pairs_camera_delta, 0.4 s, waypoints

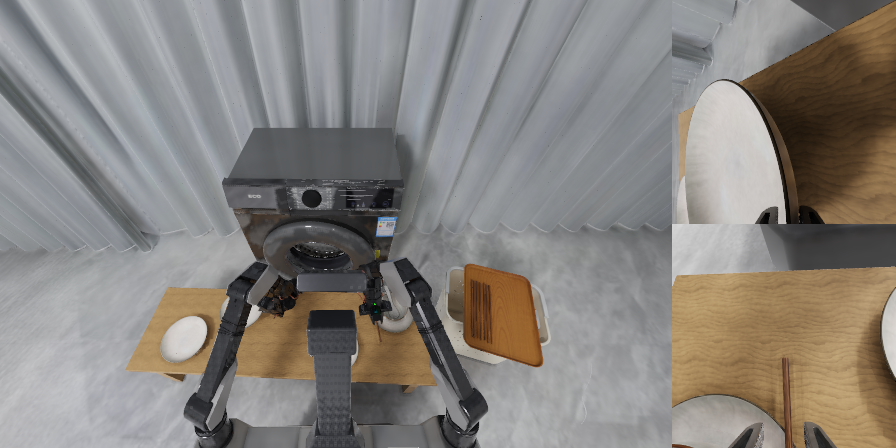R 159 372 999, 19 86 47, -98 17 8, 17. L -304 357 1071, -67 39 63, 72 54 43, 7. Camera 1393, -3 -66 -75

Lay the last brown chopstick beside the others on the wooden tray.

R: position x=+0 y=+11 z=+6 rotation rx=+0.2 ry=-0.8 rz=-0.8 grip=+1 | L: position x=+0 y=+0 z=+0 grip=-7
